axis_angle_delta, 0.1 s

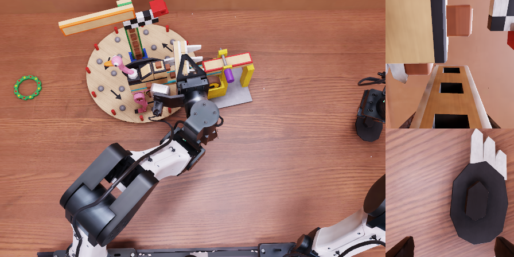R 351 -463 110, 24 -13 -96, -36 -93 4, 58. L 447 19 209, 98 20 0, 0 -3 100, 31. Camera 48 24 895, 32 -2 -95, -3 -100 1

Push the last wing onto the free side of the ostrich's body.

right position: 0.5 -2.5 -1.9; rotation: 0.53 0.45 -0.72 6.2; gripper: 5.9
left position: 0.3 0.0 -0.5; rotation: -0.35 -0.08 0.93 3.2; gripper: 0.0
